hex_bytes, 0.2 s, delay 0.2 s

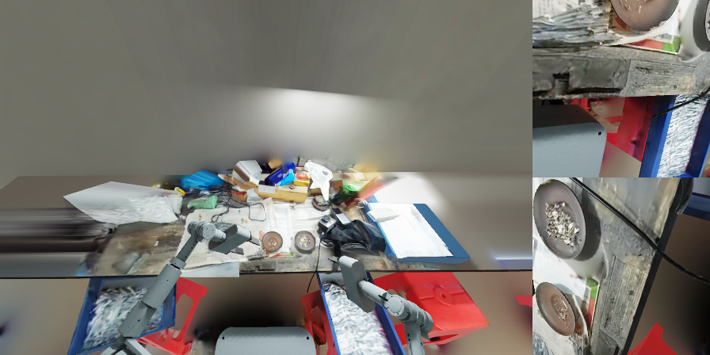R 298 824 261, -15 82 55, 22 57 -79, 88. L -76 824 362, 56 82 14, 79 -57 21, 88. Base. Camera 970, 0 71 70, 100 0 0

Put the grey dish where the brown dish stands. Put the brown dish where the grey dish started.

800800800800800800012800800800800800800010887800800
